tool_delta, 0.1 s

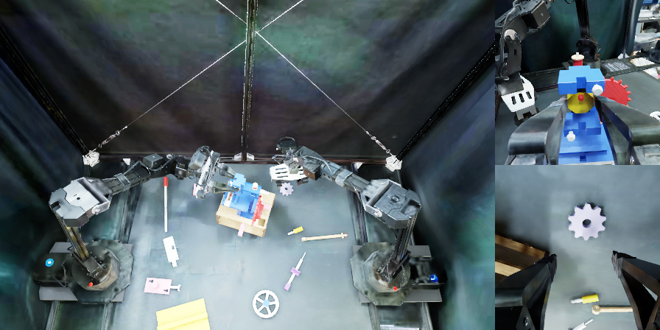R 184 1155 510, -4 100 0, 99 4 16, 58. L 1 979 433, 95 0 -30, -30 -1 -95, 27. Camera 1231, 3 89 45, 100 -3 0

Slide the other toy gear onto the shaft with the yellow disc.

R511505521495500505502 L500500500500500500489
